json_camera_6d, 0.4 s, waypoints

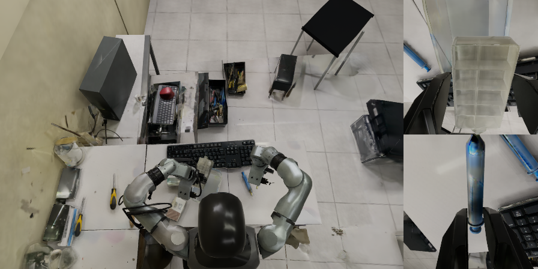R 261 158 1004, 29 50 82, -84 -27 47, 13. L -14 184 971, 31 33 89, -89 -23 40, 58. Camera 1096, -2 -40 -91
{"right": {"position": [0.261, 0.158, 1.004], "rotation": [-0.450, 0.825, -0.342, -0.844, -0.267, 0.466], "gripper": 0.013}, "left": {"position": [-0.014, 0.184, 0.971], "rotation": [-0.331, 0.917, -0.221, -0.890, -0.226, 0.397], "gripper": 0.058}}

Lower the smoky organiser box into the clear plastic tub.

{"right": {"position": [0.261, 0.157, 1.004], "rotation": [-0.451, 0.825, -0.342, -0.844, -0.268, 0.465], "gripper": 0.000}, "left": {"position": [0.014, 0.208, 0.947], "rotation": [-0.327, 0.841, -0.431, -0.931, -0.207, 0.301], "gripper": 0.016}}
